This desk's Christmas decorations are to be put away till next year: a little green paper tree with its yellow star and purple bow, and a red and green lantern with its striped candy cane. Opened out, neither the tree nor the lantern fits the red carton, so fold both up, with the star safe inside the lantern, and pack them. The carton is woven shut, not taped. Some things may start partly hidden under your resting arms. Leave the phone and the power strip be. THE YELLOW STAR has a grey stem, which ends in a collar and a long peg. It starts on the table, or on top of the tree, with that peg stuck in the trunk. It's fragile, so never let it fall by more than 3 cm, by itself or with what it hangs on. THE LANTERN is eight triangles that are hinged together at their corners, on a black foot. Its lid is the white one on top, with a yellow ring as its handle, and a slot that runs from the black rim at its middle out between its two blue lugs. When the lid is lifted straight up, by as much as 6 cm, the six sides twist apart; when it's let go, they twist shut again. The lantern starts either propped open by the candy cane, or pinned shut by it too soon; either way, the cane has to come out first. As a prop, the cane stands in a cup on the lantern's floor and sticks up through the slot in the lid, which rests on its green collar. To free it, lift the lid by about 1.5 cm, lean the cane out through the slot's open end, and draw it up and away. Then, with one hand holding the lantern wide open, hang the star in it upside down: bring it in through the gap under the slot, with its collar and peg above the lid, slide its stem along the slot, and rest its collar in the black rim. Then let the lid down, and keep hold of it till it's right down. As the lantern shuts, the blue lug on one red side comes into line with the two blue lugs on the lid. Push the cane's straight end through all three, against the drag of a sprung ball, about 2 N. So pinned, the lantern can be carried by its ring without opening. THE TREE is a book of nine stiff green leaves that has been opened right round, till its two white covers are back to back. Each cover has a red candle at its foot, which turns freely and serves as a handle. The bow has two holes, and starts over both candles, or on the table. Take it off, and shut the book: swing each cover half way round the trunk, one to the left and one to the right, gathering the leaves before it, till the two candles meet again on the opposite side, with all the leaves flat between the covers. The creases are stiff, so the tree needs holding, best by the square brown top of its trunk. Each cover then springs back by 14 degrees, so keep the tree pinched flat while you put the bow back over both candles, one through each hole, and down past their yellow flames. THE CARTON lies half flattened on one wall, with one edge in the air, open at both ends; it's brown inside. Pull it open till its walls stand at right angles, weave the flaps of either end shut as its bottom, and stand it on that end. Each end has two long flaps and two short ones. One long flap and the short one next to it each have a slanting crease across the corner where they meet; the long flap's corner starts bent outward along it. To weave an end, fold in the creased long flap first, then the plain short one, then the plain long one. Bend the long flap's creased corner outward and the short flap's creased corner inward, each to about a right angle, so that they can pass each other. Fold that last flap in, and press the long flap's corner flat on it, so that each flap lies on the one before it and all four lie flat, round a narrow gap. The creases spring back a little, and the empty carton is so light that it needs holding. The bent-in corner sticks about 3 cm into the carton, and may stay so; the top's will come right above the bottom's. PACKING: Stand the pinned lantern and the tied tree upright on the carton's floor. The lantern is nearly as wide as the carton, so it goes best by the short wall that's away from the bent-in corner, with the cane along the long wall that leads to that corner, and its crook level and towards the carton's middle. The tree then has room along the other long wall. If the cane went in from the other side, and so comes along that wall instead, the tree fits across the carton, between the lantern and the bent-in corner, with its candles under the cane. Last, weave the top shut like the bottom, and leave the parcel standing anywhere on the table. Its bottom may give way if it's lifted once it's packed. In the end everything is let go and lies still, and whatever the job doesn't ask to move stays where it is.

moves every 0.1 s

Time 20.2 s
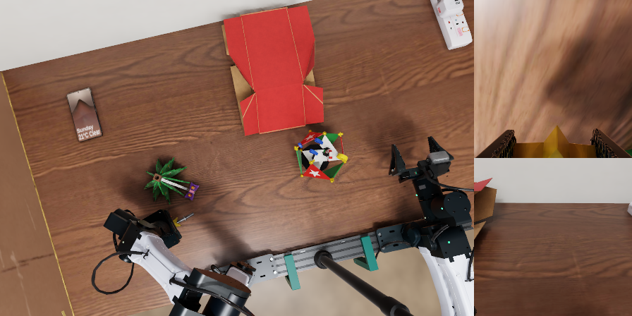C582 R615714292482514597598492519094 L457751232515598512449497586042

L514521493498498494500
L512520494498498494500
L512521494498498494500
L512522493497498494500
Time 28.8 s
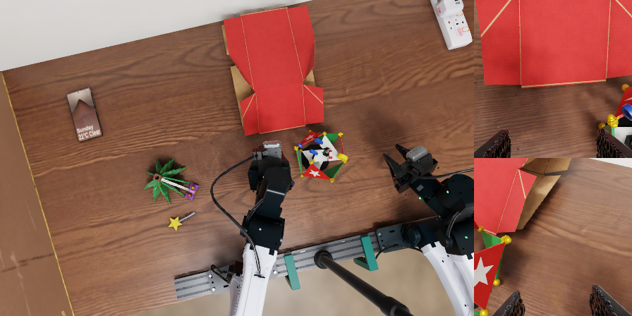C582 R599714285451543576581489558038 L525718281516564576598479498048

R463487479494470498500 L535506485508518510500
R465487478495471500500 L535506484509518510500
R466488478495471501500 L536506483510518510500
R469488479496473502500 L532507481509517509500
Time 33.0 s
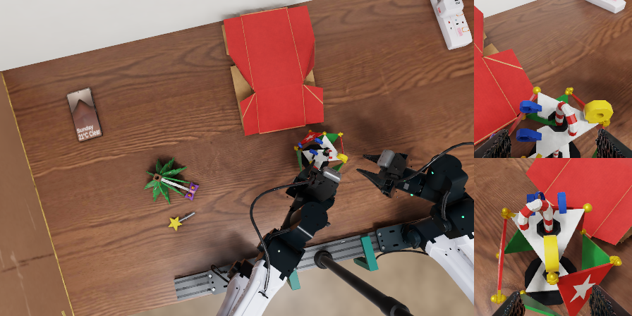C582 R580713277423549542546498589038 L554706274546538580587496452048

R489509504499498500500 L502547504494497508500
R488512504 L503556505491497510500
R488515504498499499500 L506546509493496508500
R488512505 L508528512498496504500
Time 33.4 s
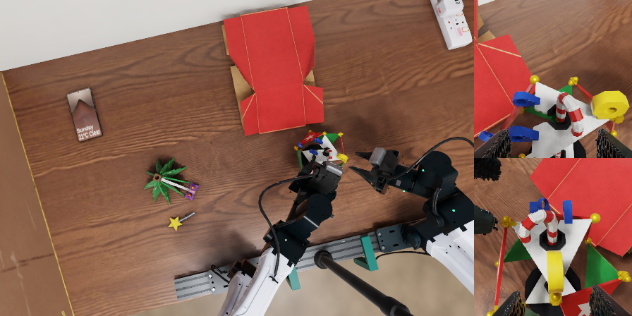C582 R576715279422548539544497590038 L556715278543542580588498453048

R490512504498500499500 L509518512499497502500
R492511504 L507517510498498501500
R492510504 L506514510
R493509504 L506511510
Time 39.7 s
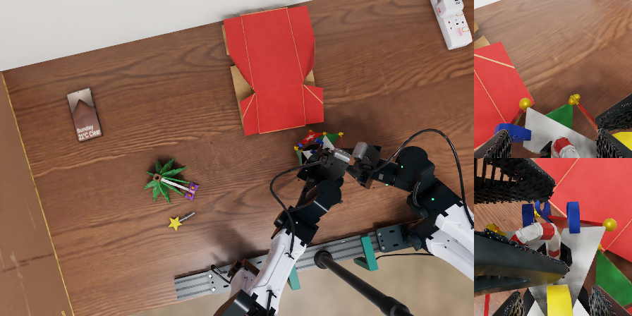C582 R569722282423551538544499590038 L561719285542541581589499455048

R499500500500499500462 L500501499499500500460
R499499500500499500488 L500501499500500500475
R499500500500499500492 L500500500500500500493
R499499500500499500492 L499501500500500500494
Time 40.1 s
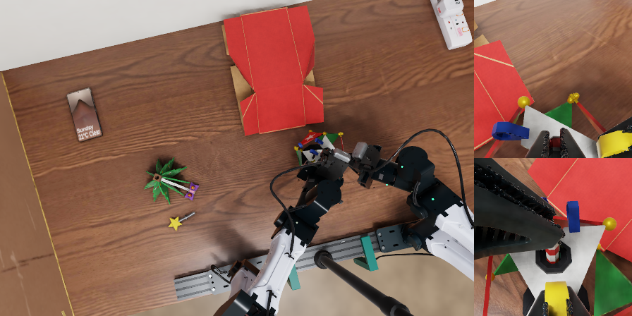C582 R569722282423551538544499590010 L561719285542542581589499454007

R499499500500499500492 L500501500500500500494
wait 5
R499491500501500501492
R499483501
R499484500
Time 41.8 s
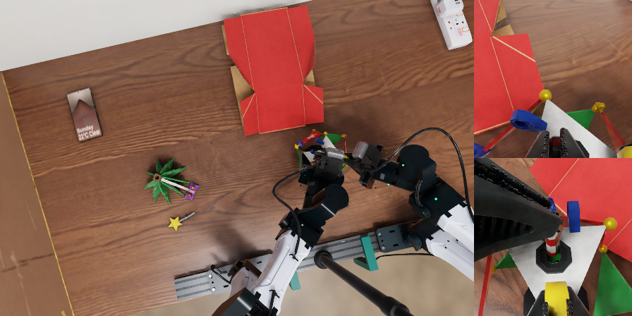C582 R570720282424553537543499590010 L558719286528541587596487475007

R499491501501500503492 L477500507496489489494
R498491500501500503492 L478501506495491490494
R497491499501500503492 L480502506495493491494
R497491499501499503492 L485501503497494494494
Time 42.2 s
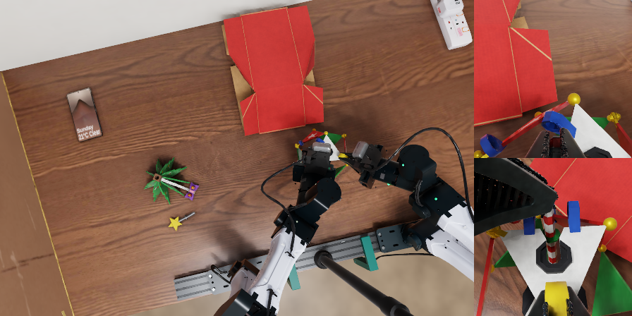C582 R570720282424553538544498590010 L554720288526543587595475483007

R498491500501500503492 L487501503498496496494
R498491499501499503492 L486501503498497496494
R497491499501499503492 L485502503497498496494
R497490499501499504492 L485502503497498496494
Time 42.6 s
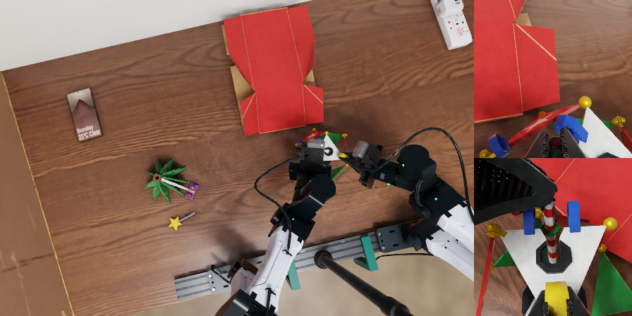C582 R570720282424553538544498590010 L552721289528544586594470485008

R497491499501499504492 L485502503497498496494
R497491499500499504492 L488501502498498498493
R497491498500499504492 L490500500
R497491498500499504492 L491499499
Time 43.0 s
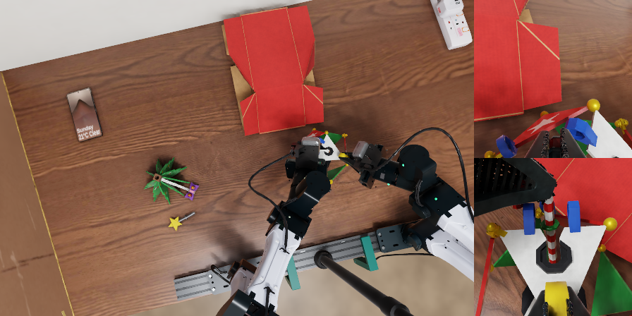C582 R570720282425553539544498590010 L551721290529545585593466486008

R496491498500499504492 L492499499
R497491498500499504492 L492499499
R497491498500499504492 L492499499
R497491498501499504492 L492499499
R497491498501499504492 L492499499
R497491498500499504492 L492499499
R497491498500499503492 L493499499
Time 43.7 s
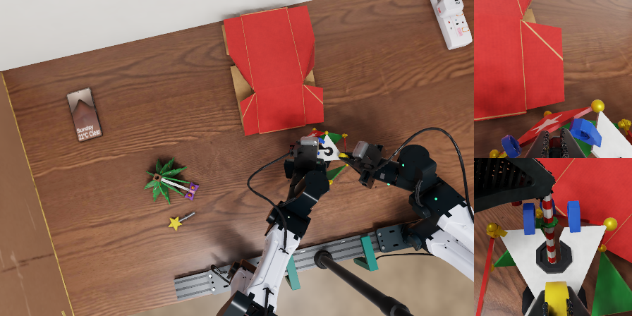C582 R570720282424553538544498590010 L550721290528545585593466487008

R497491498501499504492 L495499499
R497491499501499504492 L496500499
R498491499501499503492 L497500499
R498491499501499503492 L498502499
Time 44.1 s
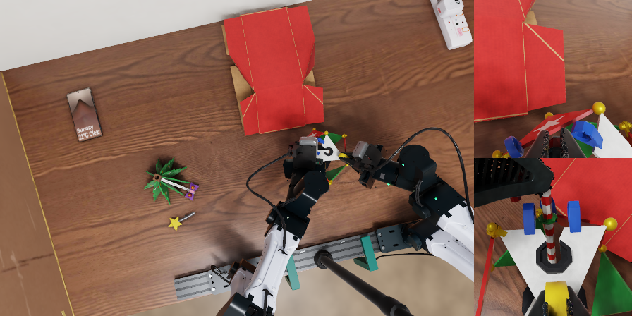C582 R570720282424553538544498590010 L549721290528545585593466487008

R497491499501499503492 L498502499
R497491499501499504492 L498502499
R497491499501499504492 L498502499
R497491499501499503492 L498502499
R497491498501499503492 L498502499
R497491499501499503492 L498502499
R498491499501499503492 L498502499
R498491499501499504492 L498502499
R497491499501499504492 L498502500
R497491499501499503492 L498502500
R497491498501499503492 L499502500
R497491499501499503492 L497488504502500500493
R498491499501499503492 L495473508503500499493
R498491499501500503492 L496469510504500499493
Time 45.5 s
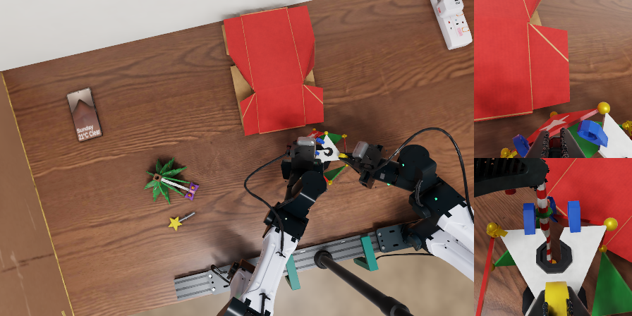C582 R570720282424553538544498590010 L547719290526546585594467489008

R498491500501500503492 L495457511505500498493
R498491500501500503492 L497448510505502497494
R498491500501500503492 L498450508506502496494
R498491500501500503492 L501446508506503496494
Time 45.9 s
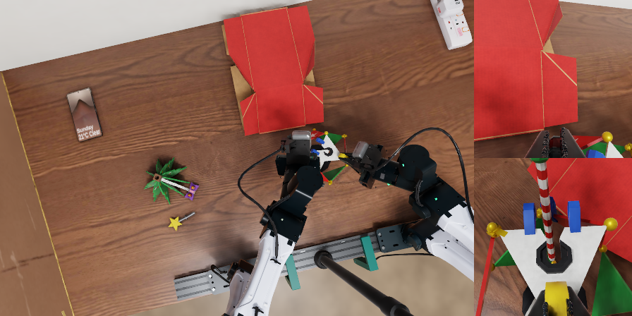C582 R570720282424553538544498590010 L542709292523545586595469491007

R498491500501500503492 L500449506504504496494
R498491500501500503492 L499443507504504496494
R498491500501500503492 L502449505505505495494
R498492500 L502449507504505496494
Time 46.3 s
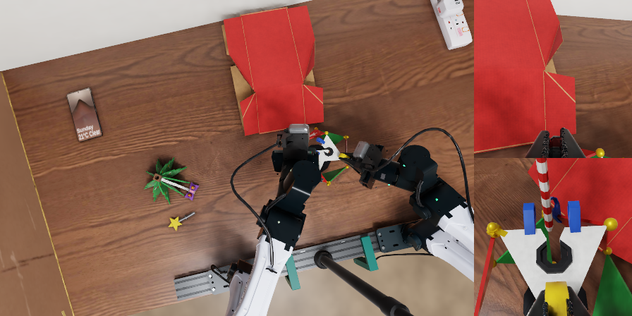C582 R570719282424552538544499590010 L538698293522545586595469492007

R498494500 L500451508501505497494
R498495500 L500452510502505497494
R498495500 L498458510501503493494
R498495500 L495470507497500491494
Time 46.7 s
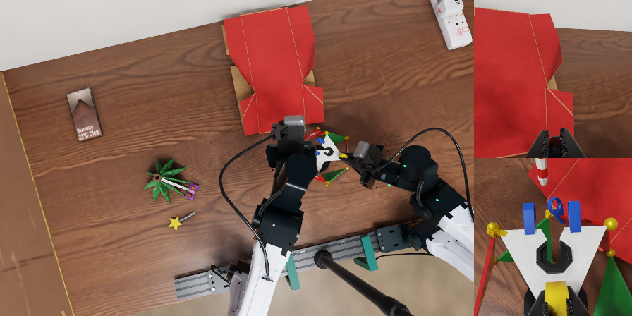C582 R570719282424552538544499590010 L533686294522546586595468493008

R498496500 L490490502493496486494
R498496500 L488502498491493481494
R498496500 L487511495489491478494
R498496500 L488513494490489476493
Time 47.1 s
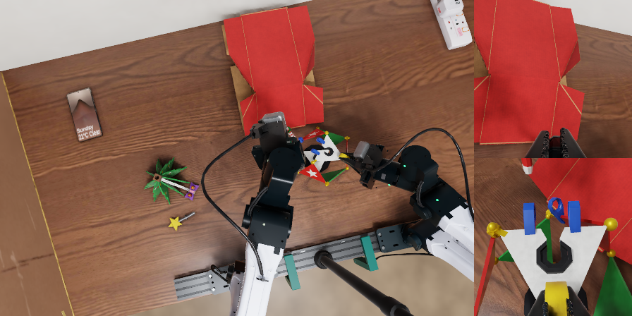C582 R570719282423552538544499590010 L526688294518551584590456507008

R498496500 L489516493490489476493
R498496501 L488519492489488475493
R498497500 L488521491488487475493
R499497500 L489522490489487475493
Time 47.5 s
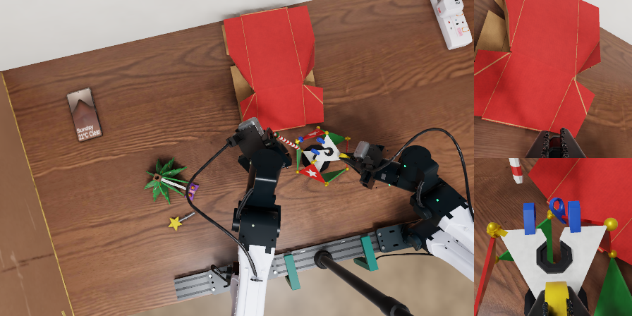C582 R570719282423552538544499590010 L518694291515556582577442526008

R499497501 L491520492491487475493
R499497501 L491520493493487475493
R499497501 L492522492493487475493
R499497501 L492523490493486475493
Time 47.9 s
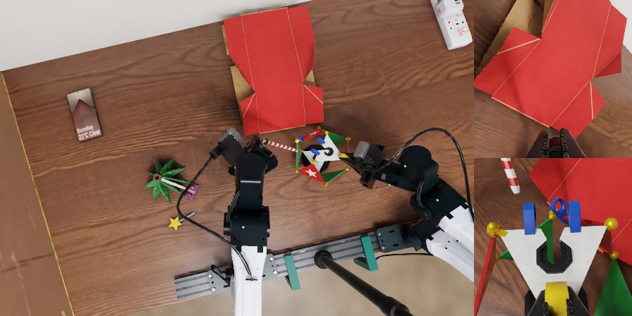C582 R570719282423551538544499590010 L513702288513560579561432541008

R499498501 L493525489492486475493
R499498501 L493526489493486475493
R499498501 L494528489493485476493
R499498500 L495530488493485476493
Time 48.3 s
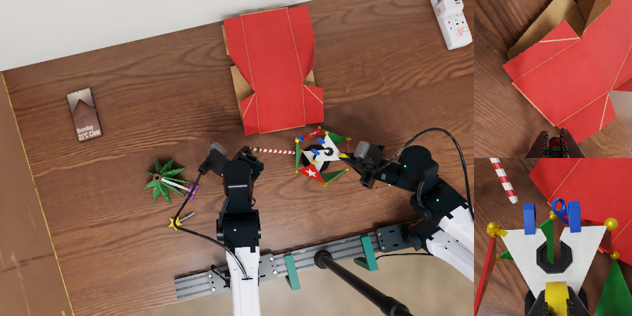C582 R570719282423551538544499590010 L507712283511564576538427556008

R499498501 L495530487493485476493
R499498501 L495531487494485475493
R499498501 L496532487494484475493
R499498501 L498533486494484476493
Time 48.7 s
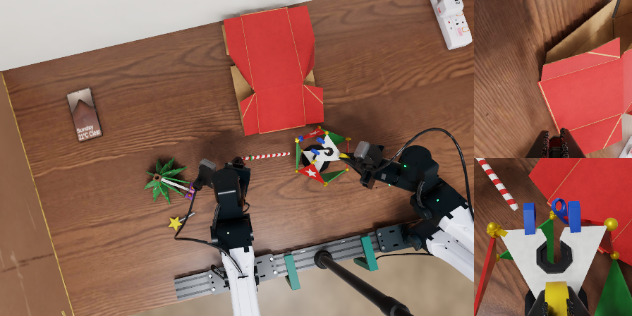C582 R570718282423551538544499590010 L503725277509568573509427567008

R499498501 L499533485494484476493
R499498500 L499533484494484476493
L501535487494486477493
L503538489494487479493
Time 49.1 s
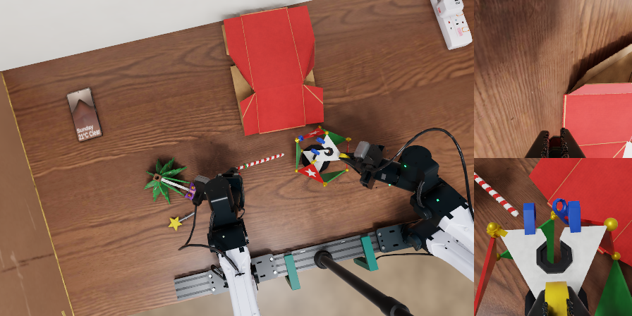C582 R570718282423551538544499590010 L500736272508570571484431571008

L505532492494491482493
L507534494494495486493
L508530498497498490493
L509529498498500492493
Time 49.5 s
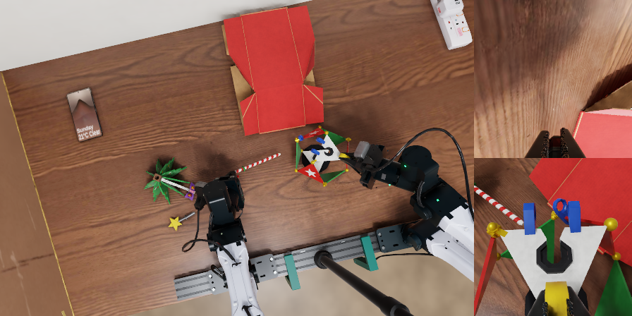C582 R570718282423551538544499590010 L499746270509572569473435571008

L508523497498500493493
L508519498498501494493
L507516499499501494493
L508516499498501494493
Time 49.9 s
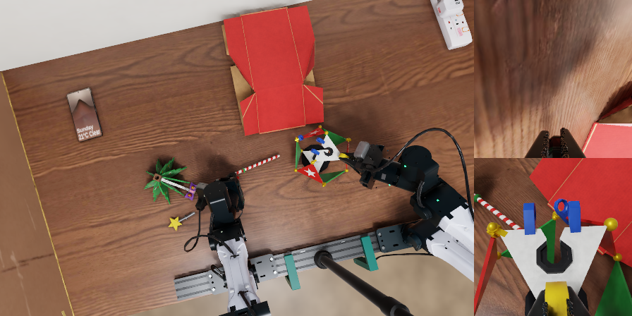C582 R569718282423551538544499590010 L499752270510572569473436571008

L508515498498501494493
L508512499499501495493
L508511499499501495493
L508512498499501495493
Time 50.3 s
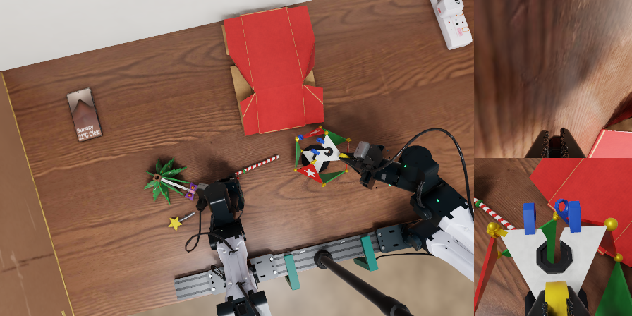C582 R569718282423551538544499590010 L499755270509572569473435571008

L508512498499501495493
L508509498498501495493
L508506498498501495493
L508504500499501495493
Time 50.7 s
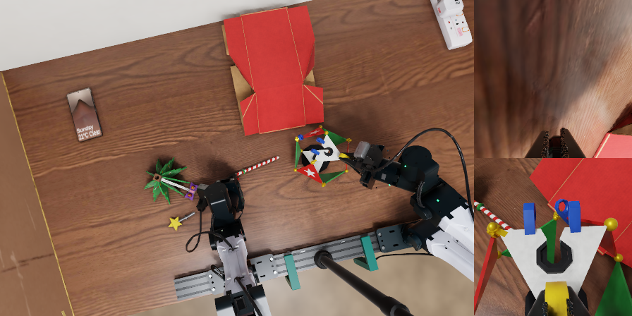C582 R569718282423551538544499590010 L500757269510572569472436571008

L508504500499501495493
L508504499499501495493
L508504499499501495493
L508504499499501495493
L508504499499501495493
L508504499499501495493
L508504499499501495493
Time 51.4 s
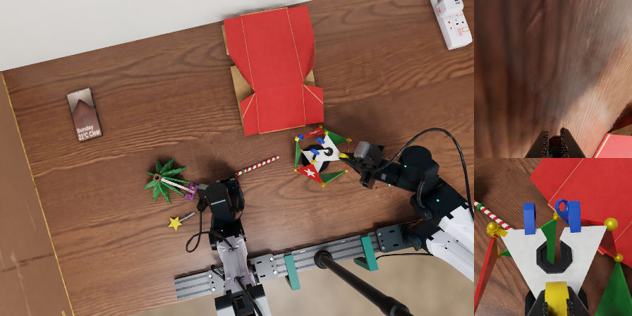C582 R569718282423551538544499590010 L500757269510572569472436571008

L508504499499501495493
L508504499499501495493
L507503499499502496493
L507502500499502496493
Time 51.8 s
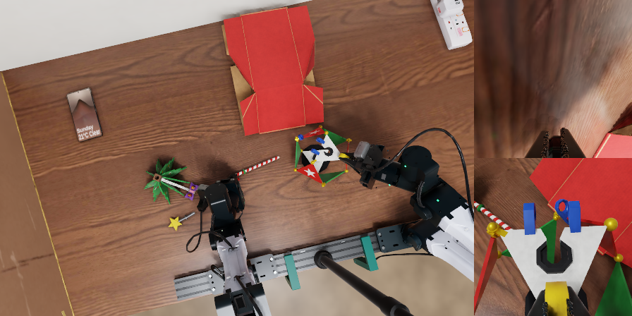C582 R569718282423551538544499590010 L500757269510572569471436571008

L507502500499502496493
L506502500499502497493
L506502500499501497493
L506502500499501497493
L506502500499501497493
L506502500499501497493
L506502500499501497493
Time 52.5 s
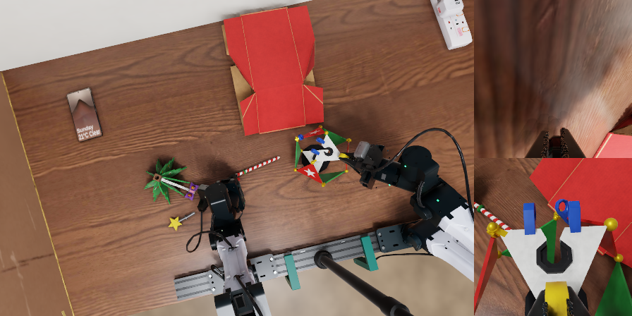C582 R569718282423551538544499590010 L500757269511572568470437571008

L504501500
L503500501
L502500501
L502500501
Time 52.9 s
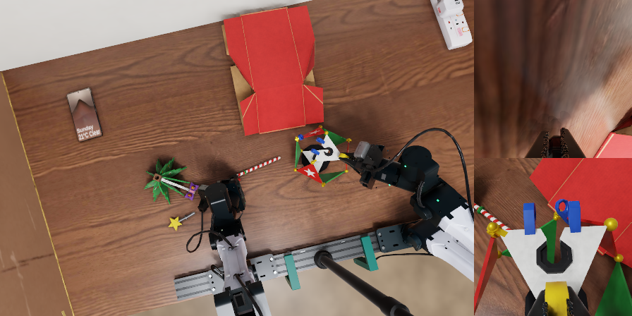C582 R569718282423551538544499590010 L501758269512572568469438572008

L502499501
L501499501
L501499501
L501499501501501500514
L501499501501501500510
L501499501500501500507
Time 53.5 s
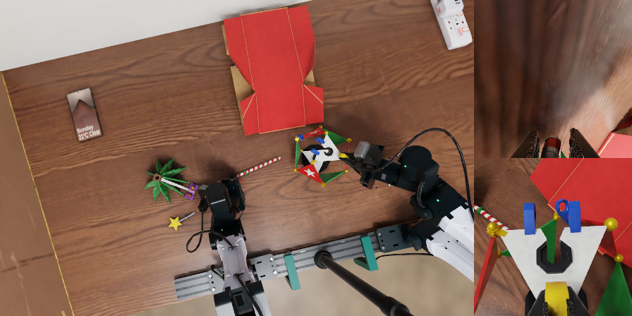C582 R569718282423551538544499590010 L501758269512572568469438572018

L502499501
L501499501
L501499501
L501499501
L501499501
L507497491500502501500
L512495480500502502500
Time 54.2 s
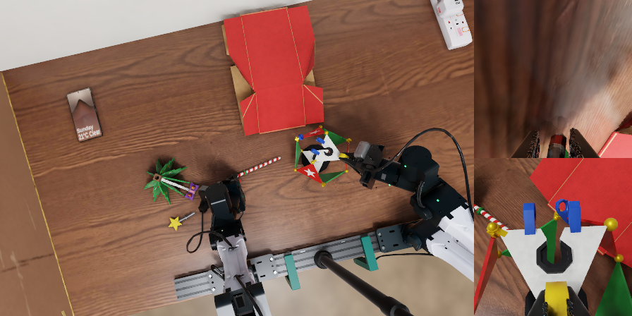C582 R569718282423551538544499590010 L501758268512573567469438572018

L515493473501502503500
L512493473502500503500
L507479478504499503500
L505465482505498502500
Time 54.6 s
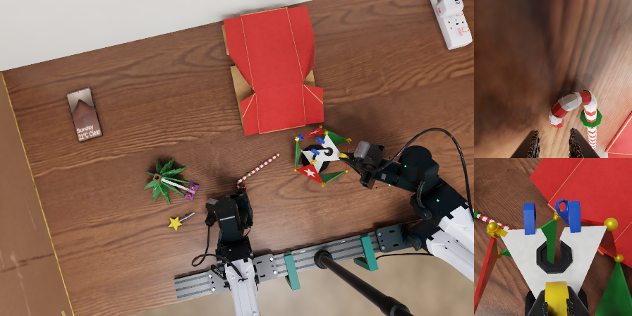C582 R569718282423551538544499590010 L507756257515574566472440575018

L497460490506499507500
L489460497505501511500
L484468504503506516500
L484478505500511520500
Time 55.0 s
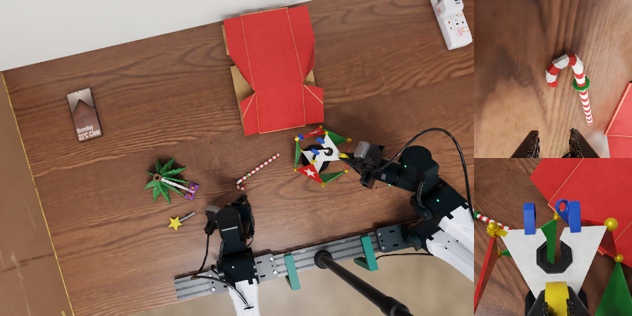C582 R569718282423551538544499590010 L508747252513574566477438575018

L482484505499514523500
L481485505498515525500
L480484505499516525500
L480483505499517525500
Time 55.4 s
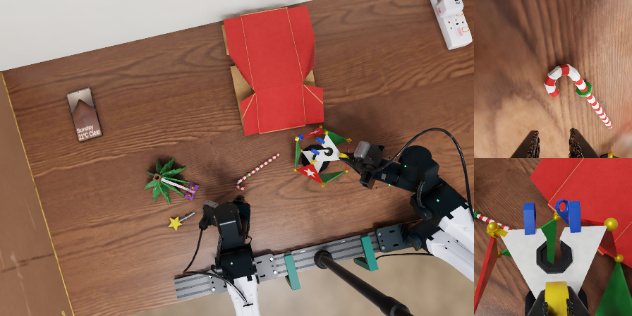C582 R569718282423551538544499590010 L504745251508580559503441580018

L480484505498518524504
L480484505498518524500
L480484505497519523500
L480484504497519523500
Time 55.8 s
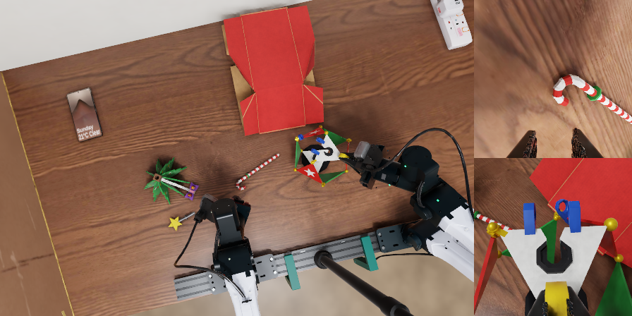C582 R569718282423551538544499590010 L501744251504584554526447581021

L480485505496520523500
L480485504496520522500
L479485504495520522500
L479485504495520521500
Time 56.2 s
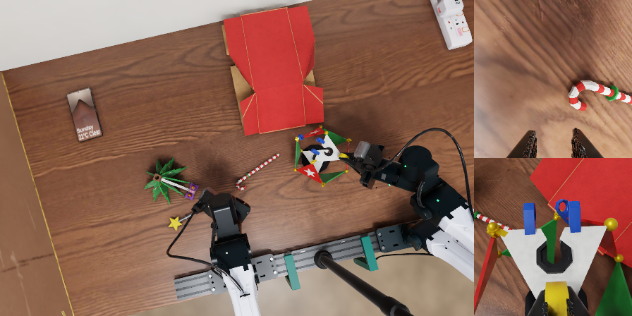C582 R569718282423551538544499590010 L497742250499589546553462576021

L479486504495521521505
L480486504495521520505
L480487503494522519500
L480487503494522519500
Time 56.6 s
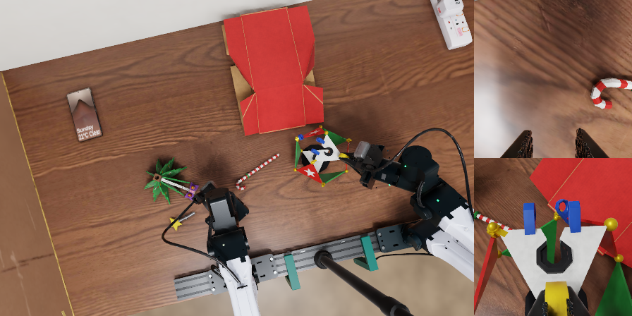C582 R569718282423551538544499590010 L494742249496593537573478565025

L480487504494522518500
L480487503493522518500
L479488503492522517500
L479488503492522517500
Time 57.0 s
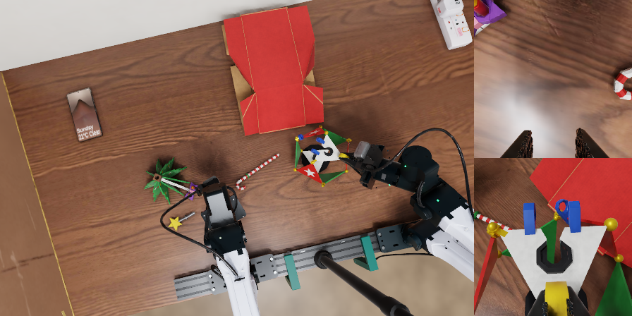C582 R569718282423551538544499590010 L491741248492595530586491550025

L480489503492523516500
L480489503492523515500
L480489503491523515500
L480489503491523514500
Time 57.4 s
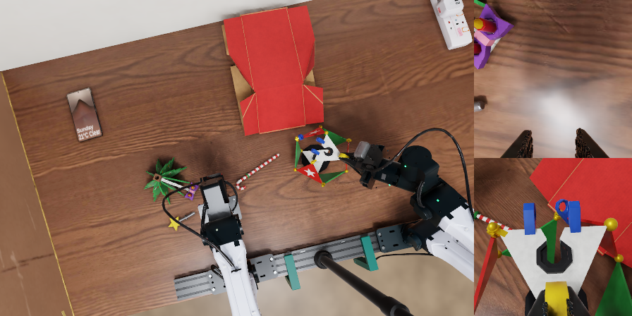C582 R569718282423551538544499590010 L487740248488597521596506526025

L480490503491523514500
L480491503490523513500
L480491502490524512500
L480491502490524511500
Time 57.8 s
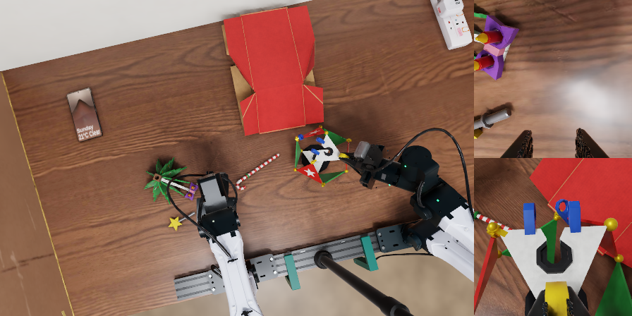C582 R569718282423551538544499590010 L484740248485598514599515505025

L480491502490524511500
L481492503489524511500
L481492503488524510500
L481493502488524509500
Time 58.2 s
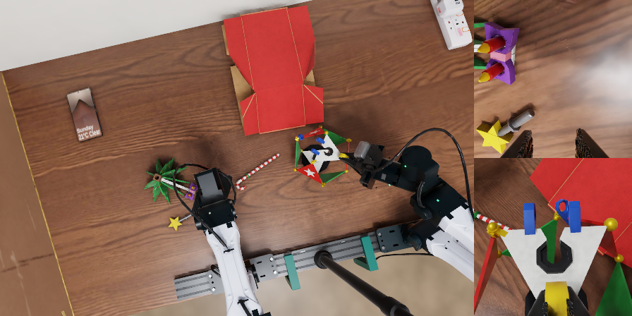C582 R569718282423551538544499590010 L480741247481598505595520476025

L481493503489524508500
L481493502488524507500
L481493502488524507500
L481493503488524507500
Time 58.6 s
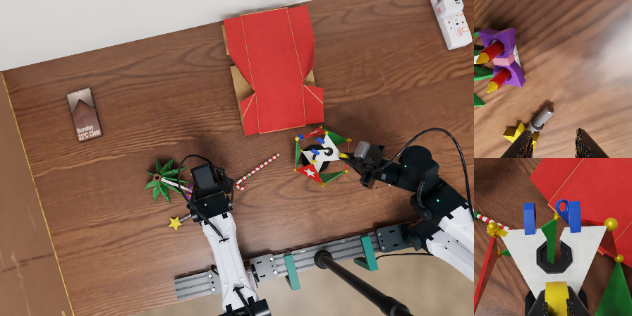C582 R569718282423551538544499590010 L477742247478597497586518451025

L481494502488524506500
L481495502487523505500
L482497501487522504500
L484498500488520504500
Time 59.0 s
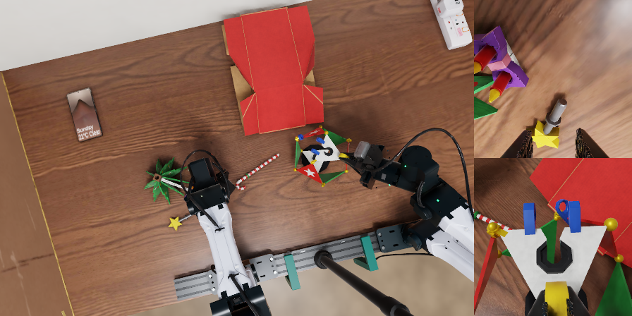C582 R569718282423551538544499590010 L474743247475596489572511431025

L486498500490517503500
L487498500491517502500
L489499501491518501500
L490498501492516501500
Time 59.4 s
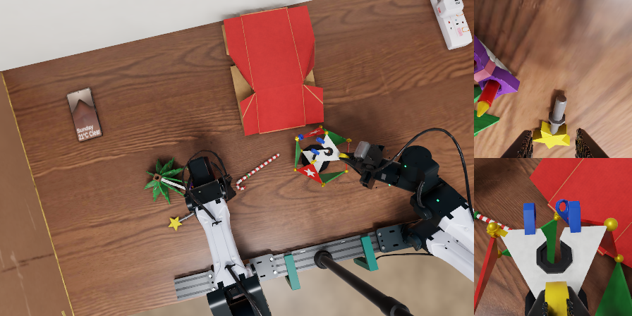C582 R569718282423551538544499590010 L473745246474595483559502419025

L491496503495511501500
L491494504498506502500
L491493504499503503500
L491493504500501503500
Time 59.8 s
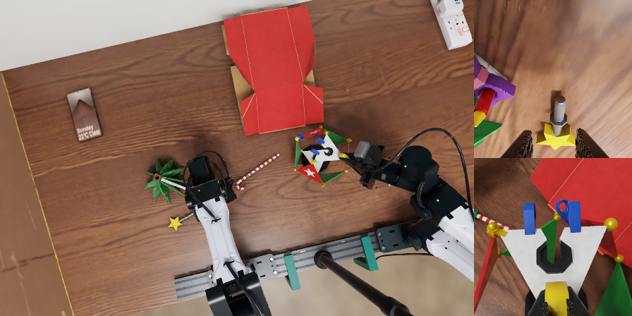C582 R569718282423551538544499590010 L473746245474595482553498415025

L491493504
L492493504
L492493504
L492493504
L492493504
L492493504
